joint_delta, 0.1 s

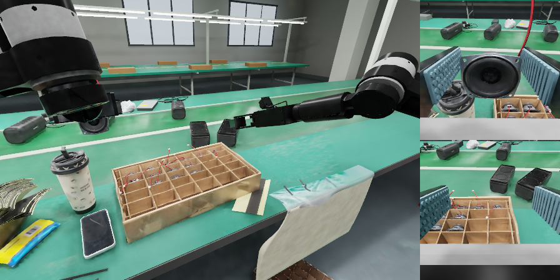R joints 25 46 -93 79 45 32, 685 -102 278, 80 45 -40, 48 -88 -1, 82. L joints -43 64 -97 124 -109 99, 585 302 339, 83 48 -30, 50 -87 -1, 62. Torso joints 0. Base. Camera 97 0 495, 90 0 -43, 0 -100 1

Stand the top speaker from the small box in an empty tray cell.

R500500500500500500502 L505500500506501497459 B500500500
